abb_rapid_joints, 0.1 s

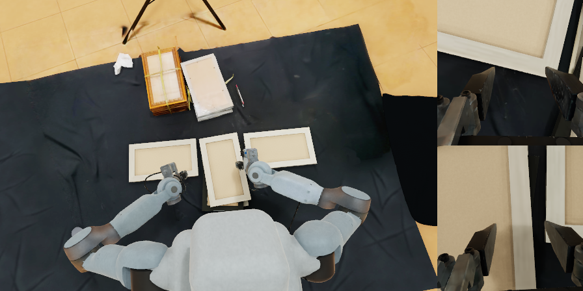R joints -37 47 -40 101 93 -22 52, 411 -118 127, 40 12 -91, 8 -99 -10, 51. L joints 49 -38 29 -107 -99 11 -55, 380 207 130, 40 -2 -92, 23 -96 12, 51. Camera 71 17 1495, 31 -2 -95, -10 -99 -2
T_ROB_R: MoveAbsJ [-36.6,47.5,-40.1,101.4,93.2,-21.9,51.6], vmax, fine, tool0;
T_ROB_R: g_MoveTo 51.2;
T_ROB_L: MoveAbsJ [49.1,-38.0,28.6,-106.9,-99.4,10.7,-55.5], vmax, fine, tool0;
T_ROB_L: g_MoveTo 50.6;

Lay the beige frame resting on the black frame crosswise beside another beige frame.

T_ROB_R: MoveAbsJ [-35.8,47.3,-41.1,101.4,93.8,-21.2,51.7], vmax, fine, tool0;
T_ROB_R: g_MoveTo 52.1;
T_ROB_L: MoveAbsJ [49.1,-36.8,28.8,-108.5,-94.1,18.1,-51.1], vmax, fine, tool0;
T_ROB_L: g_MoveTo 51.5;
